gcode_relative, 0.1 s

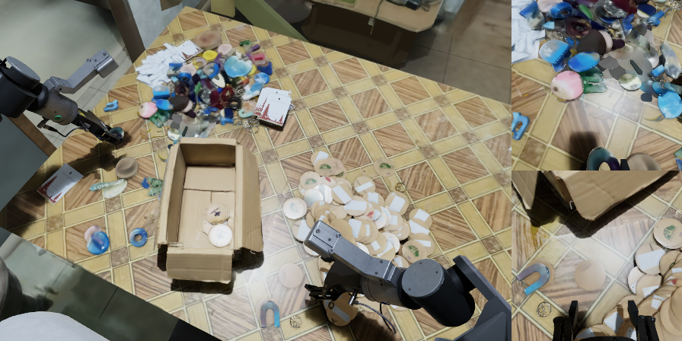R 334 -133 70, 7 51 -86, 98 -19 -3, 62. L 457 453 74, 34 -15 -93, -41 -91 0, 42. Camera 151 -69 762, 45 19 -88, 39 -92 0

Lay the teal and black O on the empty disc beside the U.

T1 G91 G1 X7.4 Y-23.5 Z8.3 A-0.6 B-0.2 C-1.3 S61.9
T2 G91 G1 X-0.9 Y-24.1 Z12.2 A-0.1 B-0.2 C-2.0 S0.0
